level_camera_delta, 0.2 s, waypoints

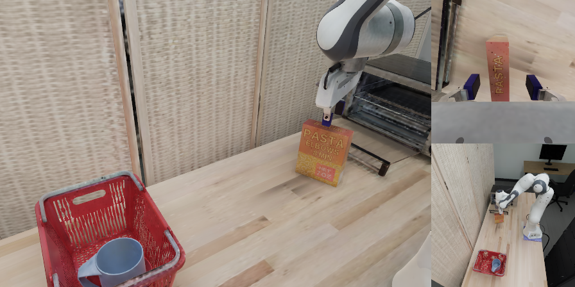R 299 360 743, 0 100 0, -61 0 -79, 69. Camera 560, 0 51 86, 100 -1 0

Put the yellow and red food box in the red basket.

R499501512499498500501
